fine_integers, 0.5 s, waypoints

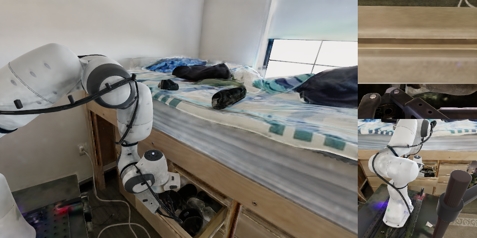R 528 20 -548, 21 5 -98, -22 98 0, 88. Camera 202 -506 177, 53 75 -39, 83 -55 6
52790,2049,-54753,-3204,29131,336,8759

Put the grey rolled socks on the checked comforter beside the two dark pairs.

52765,2309,-54776,-2964,29123,329,8760
